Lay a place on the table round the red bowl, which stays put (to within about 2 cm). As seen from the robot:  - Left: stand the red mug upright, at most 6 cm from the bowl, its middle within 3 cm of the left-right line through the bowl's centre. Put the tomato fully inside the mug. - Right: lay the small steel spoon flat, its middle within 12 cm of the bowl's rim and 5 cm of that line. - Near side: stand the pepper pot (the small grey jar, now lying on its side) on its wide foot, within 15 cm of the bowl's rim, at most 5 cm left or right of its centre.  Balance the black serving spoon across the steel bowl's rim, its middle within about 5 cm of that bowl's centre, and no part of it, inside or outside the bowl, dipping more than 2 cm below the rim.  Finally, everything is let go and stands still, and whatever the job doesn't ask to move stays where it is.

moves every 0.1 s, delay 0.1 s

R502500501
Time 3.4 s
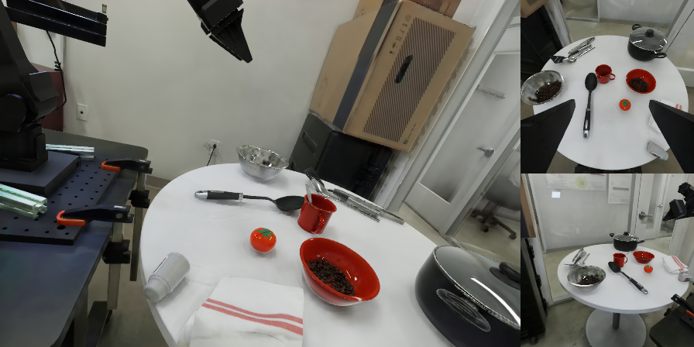C522 R489502380576563516521499402087

R508501502499499501500
R516502504498497503500
R525503507497495504500
R533506510496494505500
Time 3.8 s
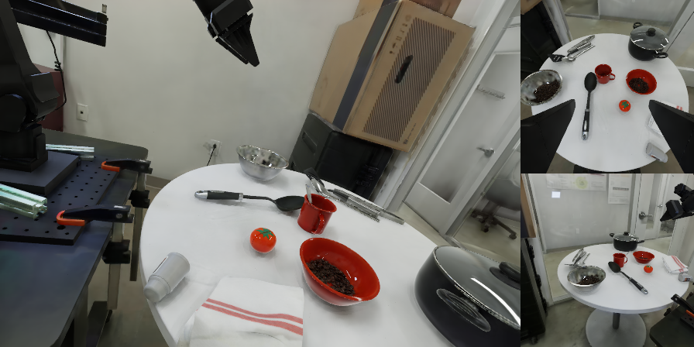C522 R494503381574565516523498403087

R539511511495493505500
R544517512495492506500
R548523512495491507500
R549529512495491507500
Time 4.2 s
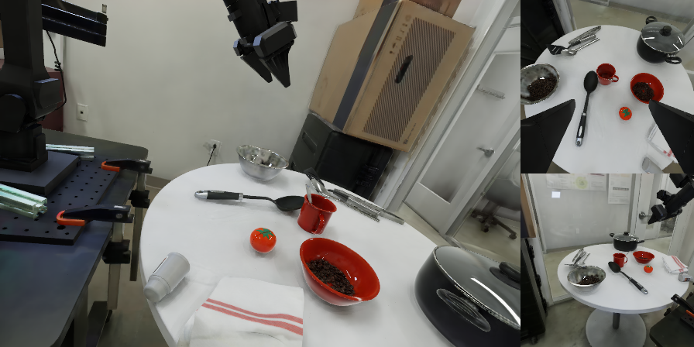C522 R510509386566573519533494406087

R549536512495490507500
R548542511496490507500
R545546510496490507500
R540549509497491507500
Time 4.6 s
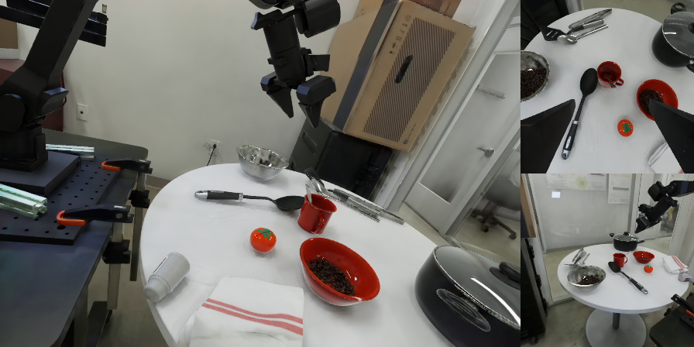C522 R529525390555580522546493411087

R535549507497491506500
R529548506498492505500
R523544504498493504500
R516537504499494504500
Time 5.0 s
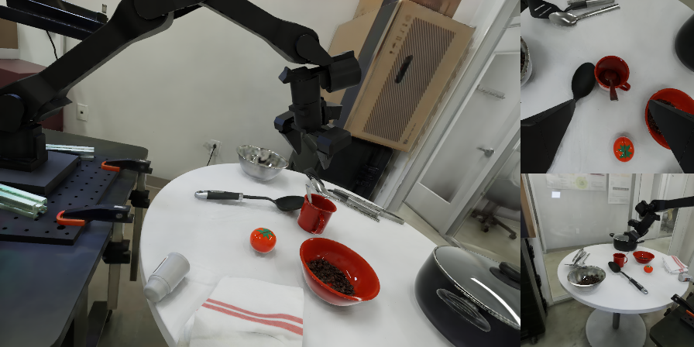C522 R542546393545586525556494418087

R511527503499495503500
R507516502500497501500
R503505502
hold
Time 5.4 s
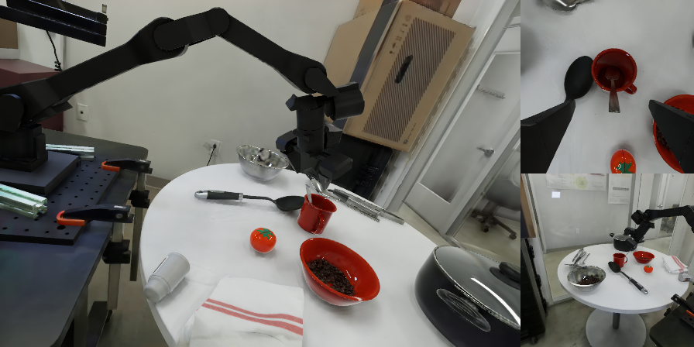C522 R546556394541587526561495421087

hold
hold
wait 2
R501504500500501500460
R502507500500501500460
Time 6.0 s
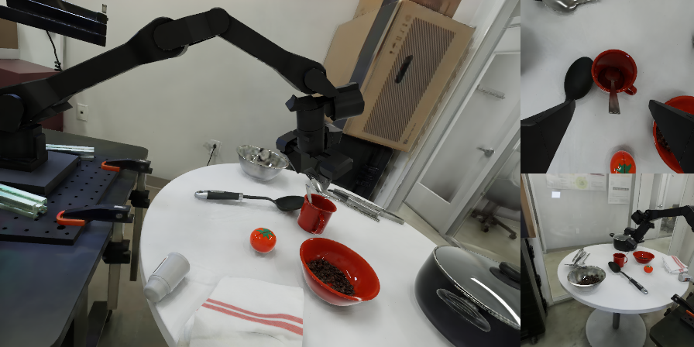C522 R546556394541587527561495421080

R502508499500501500462
R502507499500501501483
R502506500500501500505
R502506501
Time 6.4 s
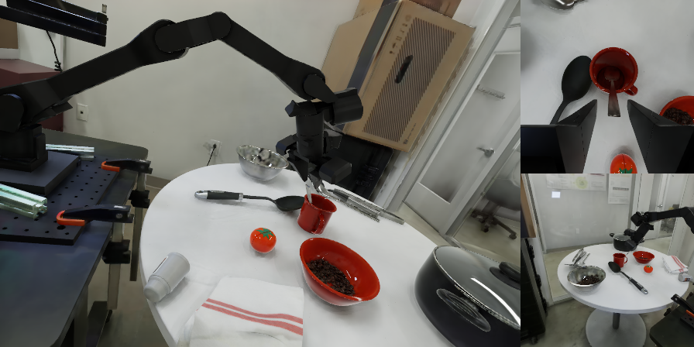C522 R546559394541587526560495420035

R502507500
R502505500
R502506500
R501505500
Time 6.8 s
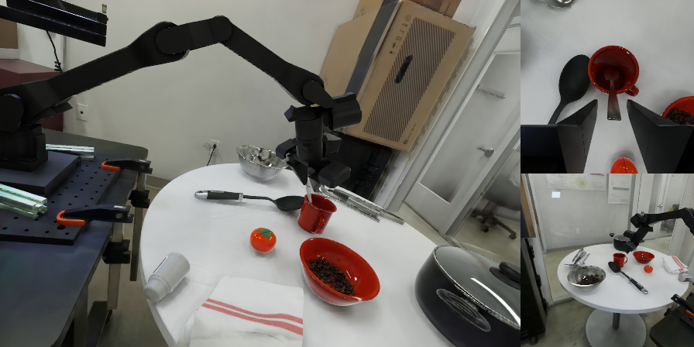C522 R547561394541587526560495420034

R501504500
R501504500500501500500
R501505500
R501505501
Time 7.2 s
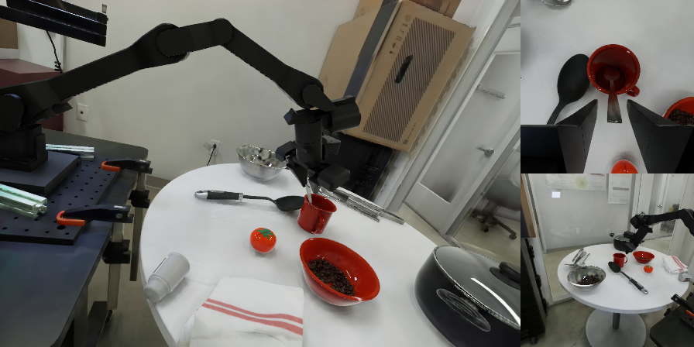C522 R547562394542587526560495420034

R501506500
R502505500
R502504501
R501504501
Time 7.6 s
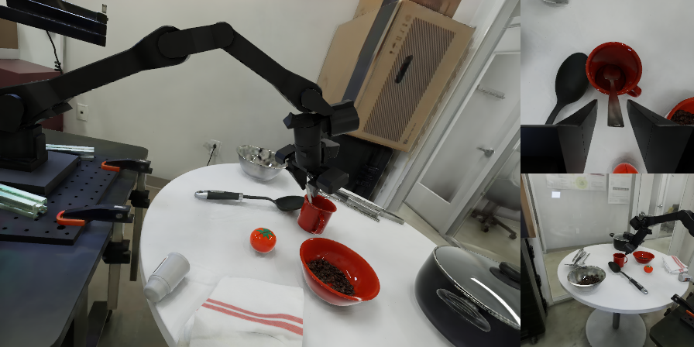C522 R548565394541587526560495420034

R501503501
R500502500
hold
hold
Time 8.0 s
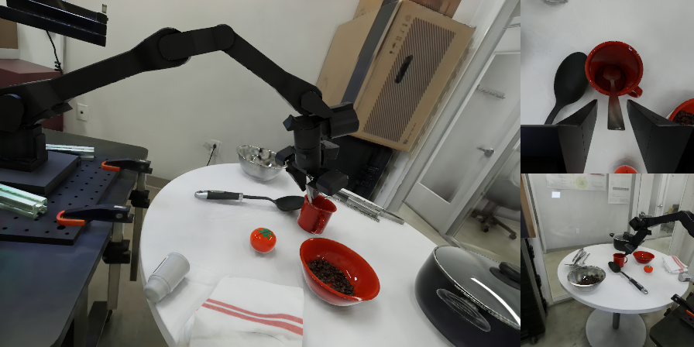C522 R548565395542587526560495420034

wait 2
R501500500500500500495
R501499499500500500495
R500500500500500500492
R499501500500500500492
R500501500500500500492
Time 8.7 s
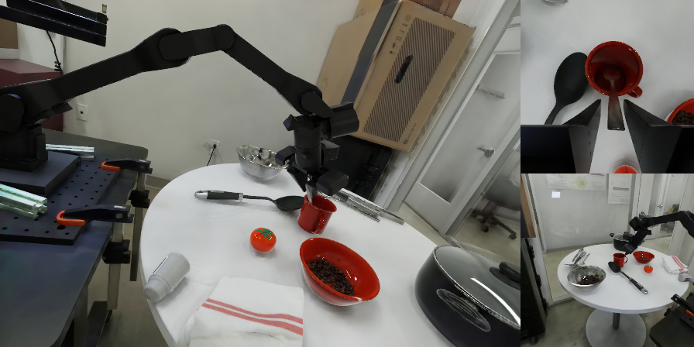C522 R548565395541587526559495420021

R500500500500500500493
R500499500500500500492
R500500500500500500494
R500500500500500500495
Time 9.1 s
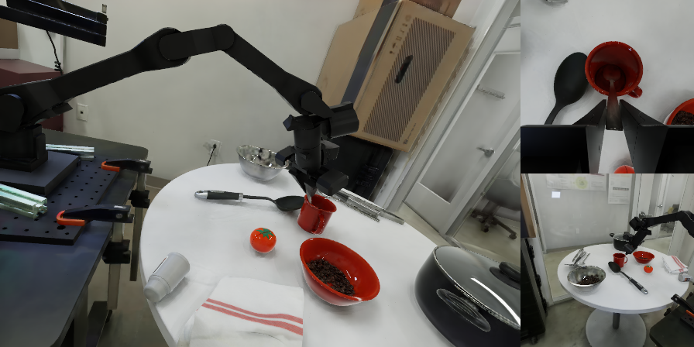C522 R548565395542587526559495420014

R500500500500500500495
R499495499500500500506
R497489498
R497487498
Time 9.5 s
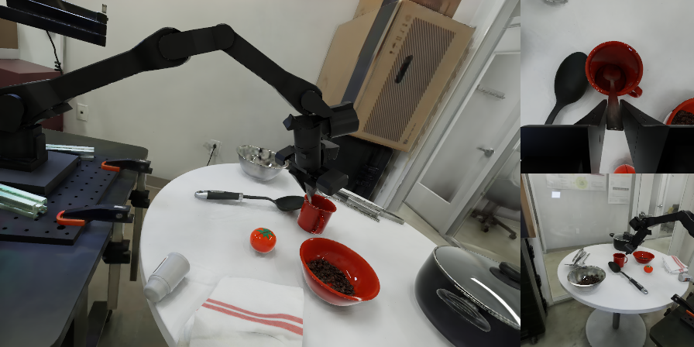C522 R548565394541587525559495420012

R497487498
R497486499
R496486498500500499500
R496484497
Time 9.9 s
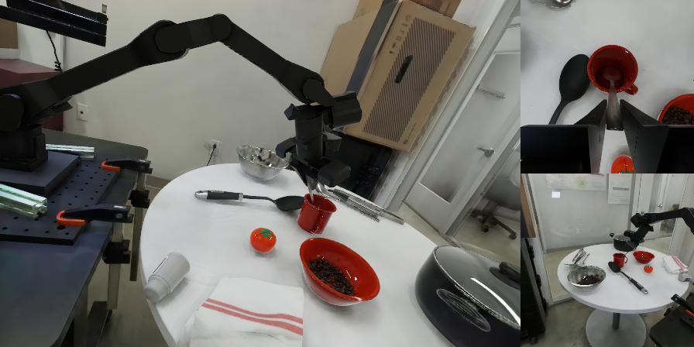C522 R546559394542587525559495419012

R496485497
R496486497
R497487498
R497487498501500498500
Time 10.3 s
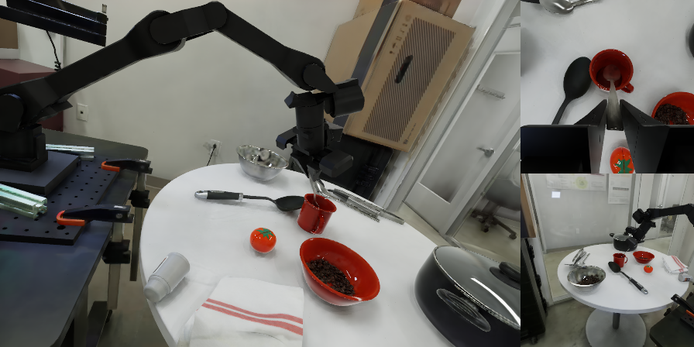C522 R545554392542587525559495419012

R498486498
R498486498
R497485497500500498500
R497485497
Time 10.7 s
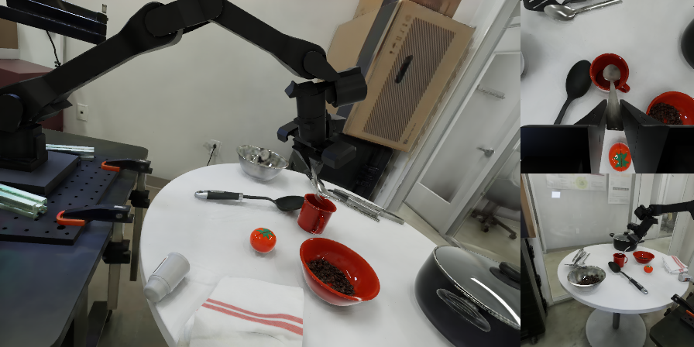C522 R544548391544586526559495419012

R497485496
R498484497500500498500
R498488499
R500488498501500497500
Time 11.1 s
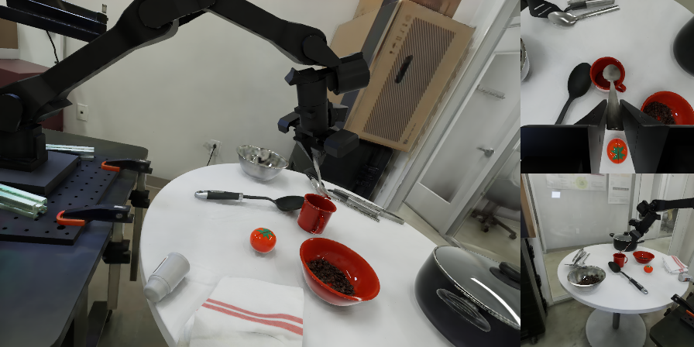C522 R543542390546585526558493419012

R500488497
R500486496500500497500
R501485496500500496500
R500485496501500496500
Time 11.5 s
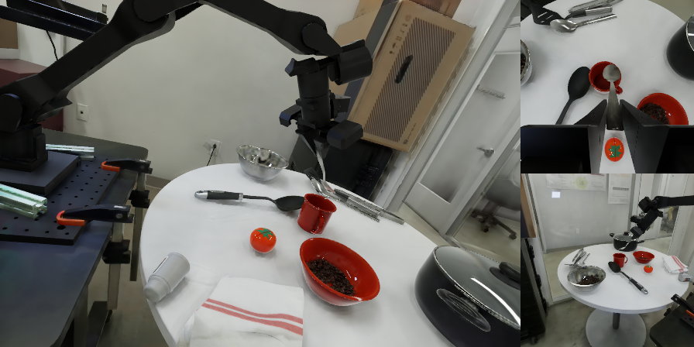C522 R543537389549583527558492419012

R500485496501500496500
R500487497500499497500
R501488497500500497500
R501486496501500496500
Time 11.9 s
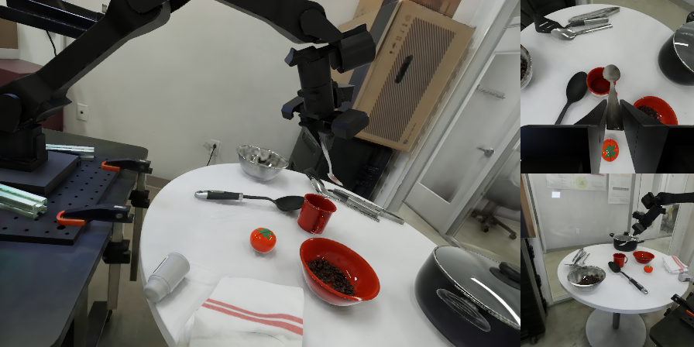C522 R544532387553580527558489419012

R501488497501500497500
R501493498
R500497499
hold
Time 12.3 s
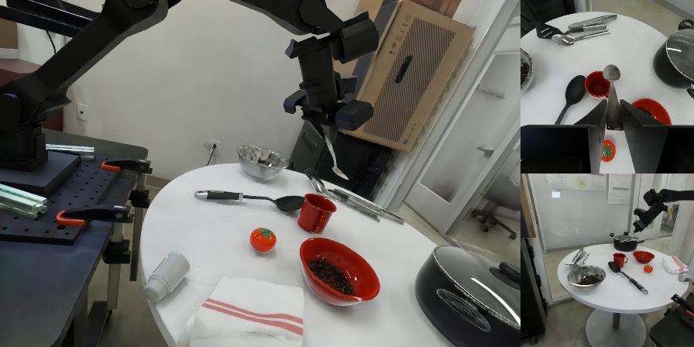C522 R544528386555578528557488419012

hold
hold
hold
R506505492500502499500
R521519469502508498500
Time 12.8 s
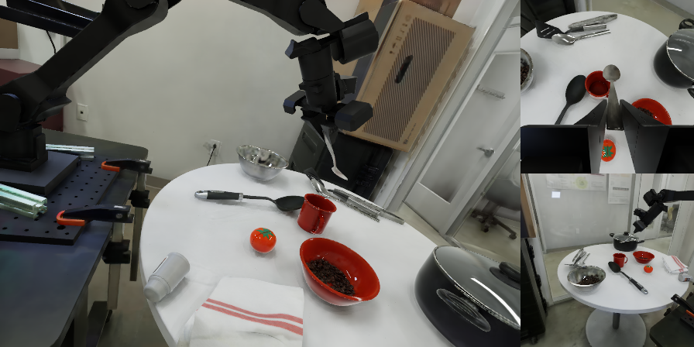C522 R544528386556578528557488419012

R537539438505515498500
R544557408507522498500
R539567391507525497500
R526569385507525496500
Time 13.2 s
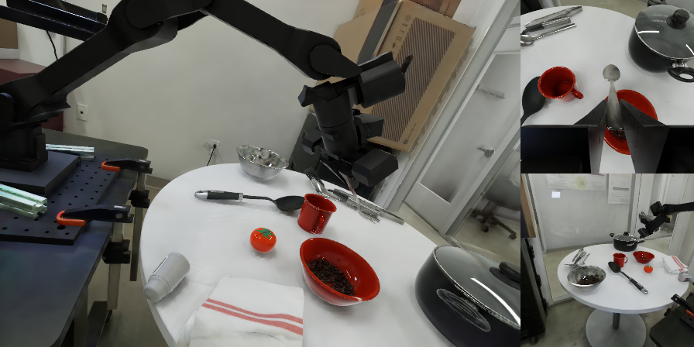C522 R558545359564575519537492407012

R512566391507523496500
R501555410505518496500
R498534444503511497500
R499514480501504499500
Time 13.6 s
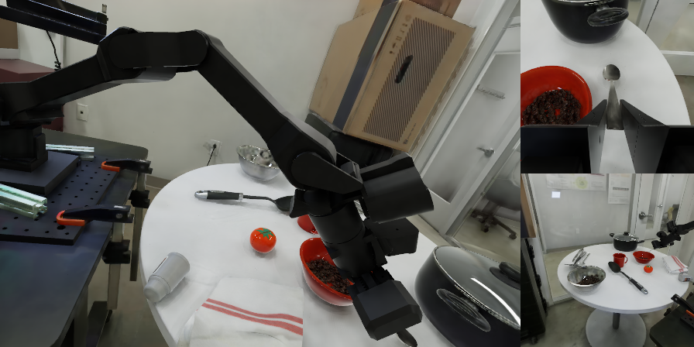C522 R561570319571570505508499400012

R500502499
R501499502
hold
hold
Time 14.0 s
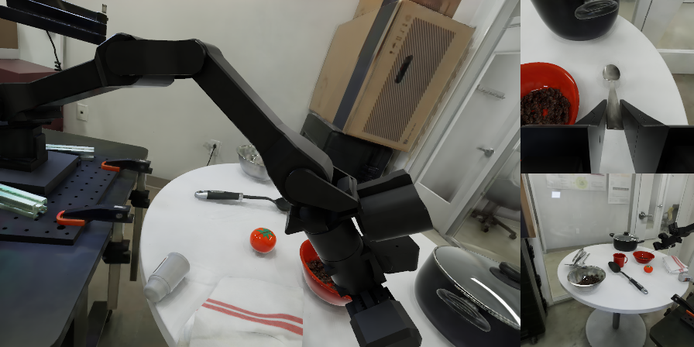C522 R562571317571570504506499400012

hold
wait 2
R499507500500500501500
R498512500500500502500
R497515500500500503500
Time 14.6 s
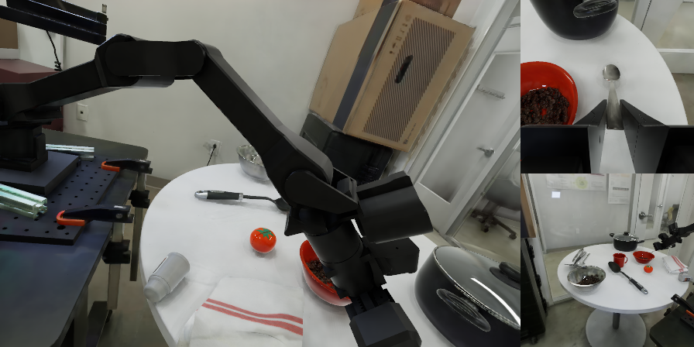C522 R561573316571570504506499400013

R496515500500500504500
R496515500500500504500
R496514500500500504500
R496513500500500504500
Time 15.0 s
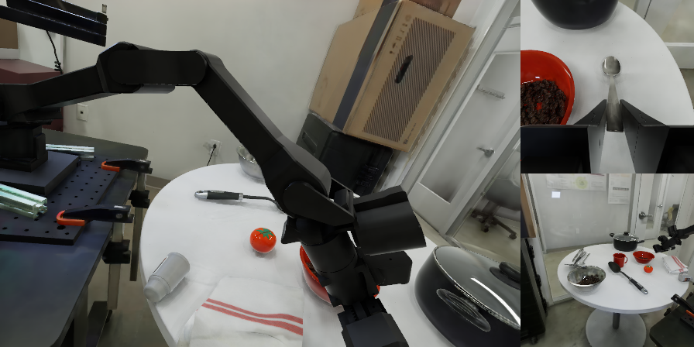C522 R560577316568573504506500400013

R497511500500500504500
R497511500500500503500
R497511500500500503500
R497509500
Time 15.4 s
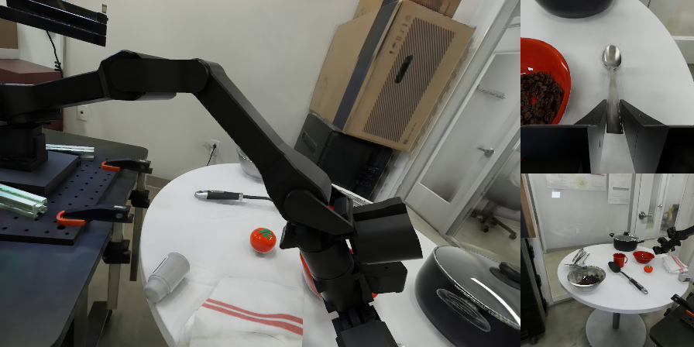C522 R559581316565576504506500400013

R497509500500500502500
R497510500500500503500
R498507500
R499505500
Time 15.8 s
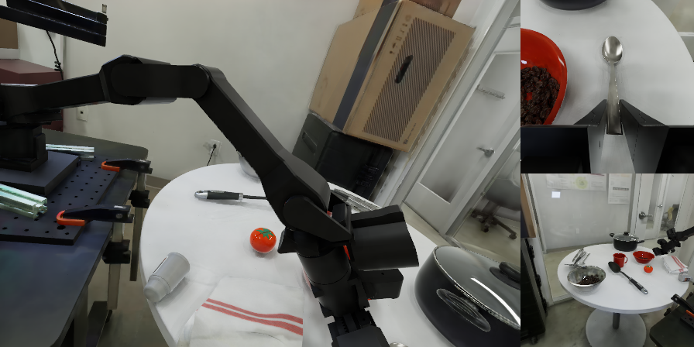C522 R558583316563577504506500400013

R498506501500500502500
R497507500
R498506500
R498507500500500502500
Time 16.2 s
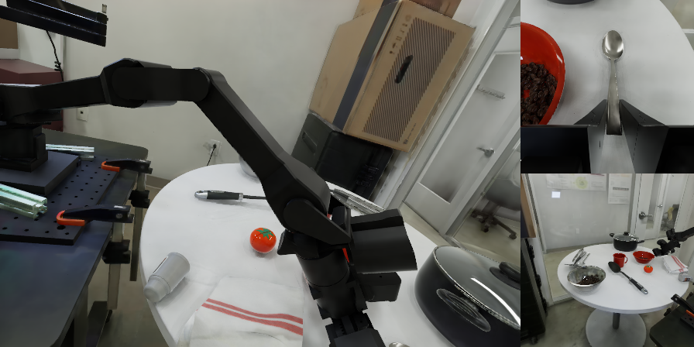C522 R558585316562578504506500400013

R497507500
R497507500500500502500
R497507500500500502500
R498506499499500502500
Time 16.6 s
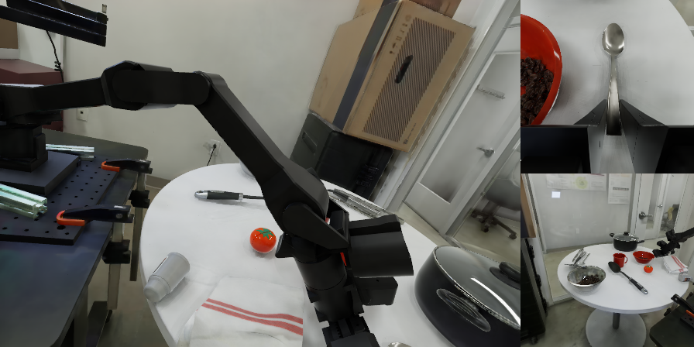C522 R557587316561579504506500400013

R498506499499500502500
R499505500
R499503500
R499502500
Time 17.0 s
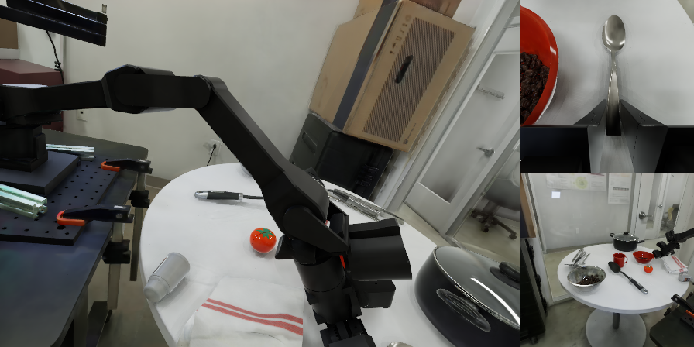C522 R557588316559580503506499400013

R499502500
R499502500
hold
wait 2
R499501500501500501514
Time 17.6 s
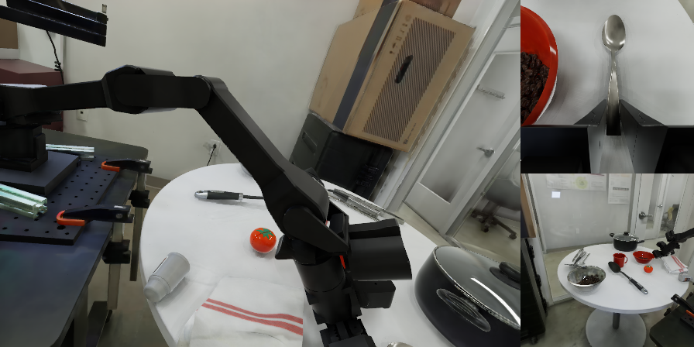C522 R557588316559580503506499400013

R499501500501500501513
R499493501500500500508
R498487501
R498490501
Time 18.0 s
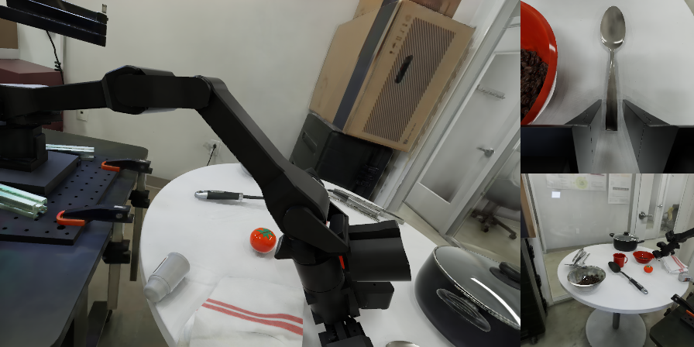C522 R556588316558581503506500400024

R498490502
R497488503
R496485503
R497484503
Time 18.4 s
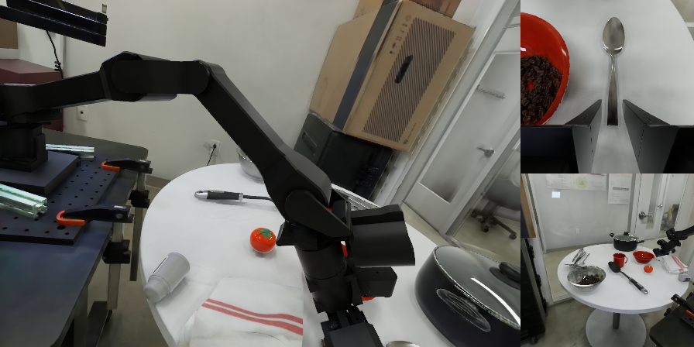C522 R555583317558581503506499400024

R497485502
R497488502
R497488502
R497486503
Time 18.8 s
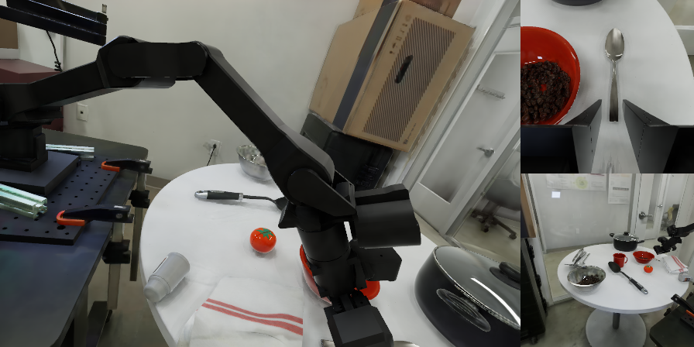C522 R554578318558581503506499400024

R497484504
R498484504
R498485504
R498487503
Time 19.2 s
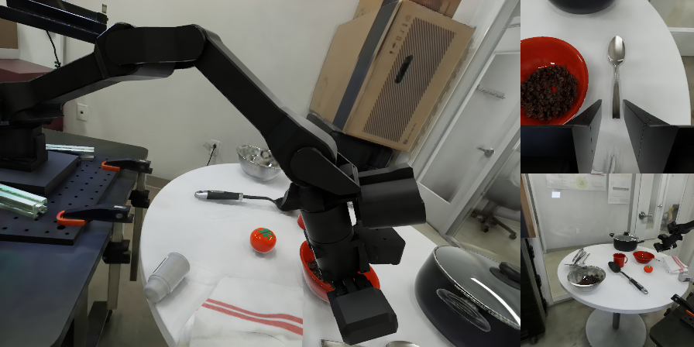C522 R553572320558581503506499400024

R498487503
R498486504
R498490503
R499495501
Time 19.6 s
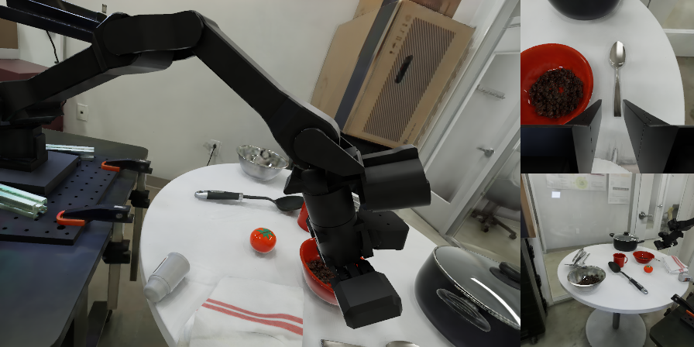C522 R552568321558581503506499400024

hold
hold
hold
R500500508
R498504530502499503500
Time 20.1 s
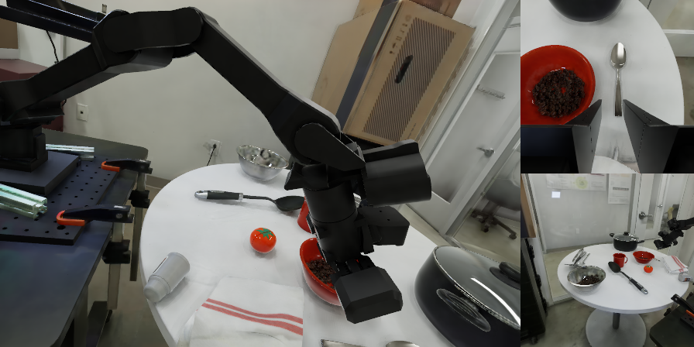C522 R552567321558581503506499400024

R493511559503497507500
R485514586504496509500
R473518602503496511500
R459520609501496513500
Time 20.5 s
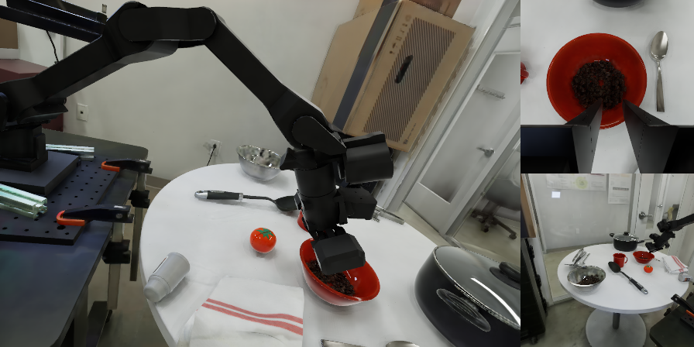C522 R548571347550586508510504401024

R446520607499495513500
R434520599498495513500
R427519585497495511500
R427517567495496509500
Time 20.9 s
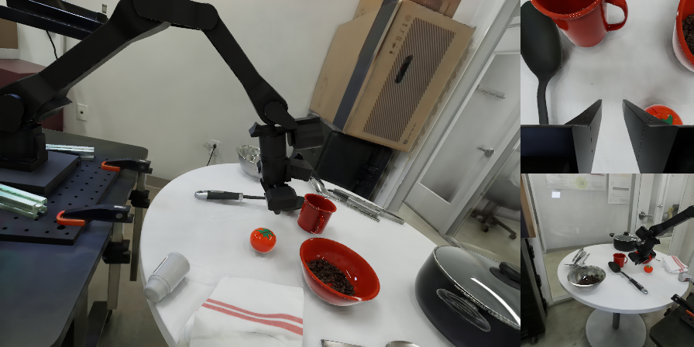C522 R525578389534594510516504401024

R435513550495497507500
R449509532496497505500
R468506517498498503500
R488501506
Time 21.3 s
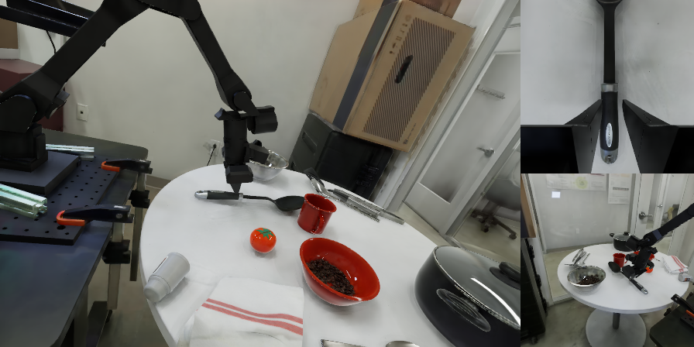C522 R502583407525597506521500402024

R498499500
hold
hold
hold
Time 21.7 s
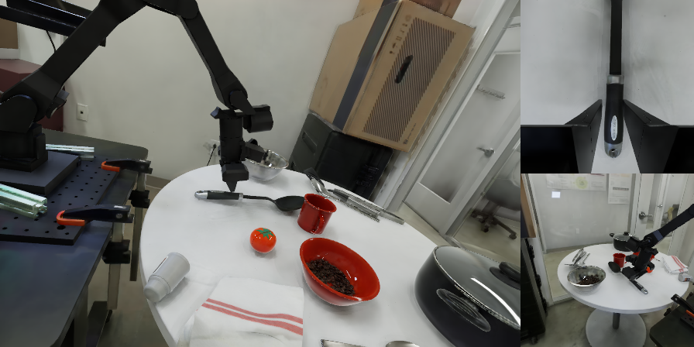C522 R500583408525597505521500402024

hold
R500504500499500500518
R501506500500500500518
R500507500500500500508
R501506500
